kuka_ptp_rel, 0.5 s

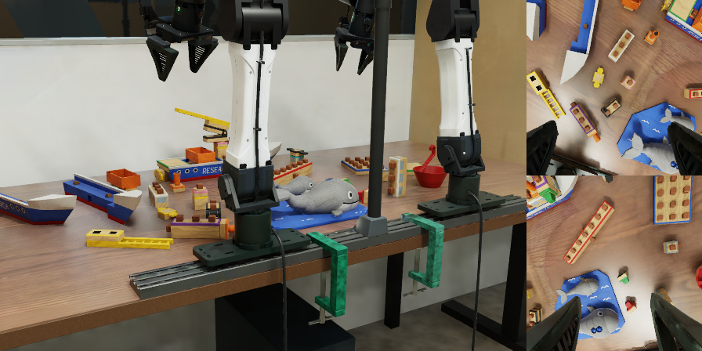R joints 5 98 115 -88 -2 26, 352 -206 307, 32 6 -95, -30 -94 -16, 55. L joints 0 85 104 -88 -3 -26, 291 266 318, 35 6 -93, 45 -89 11, 90. Camera -784 651 379, 86 -46 -24, -47 -88 0

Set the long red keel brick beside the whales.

R: PTP_REL {A1 3.68, A2 12.01, A3 4.29, A4 2.41, A5 0.28, A6 14.08}
R: GRIP(55.3)
L: PTP_REL {A1 -0.31, A2 3.72, A3 -4.75, A4 4.56, A5 -1.68, A6 -13.12}
L: GRIP(89.8)
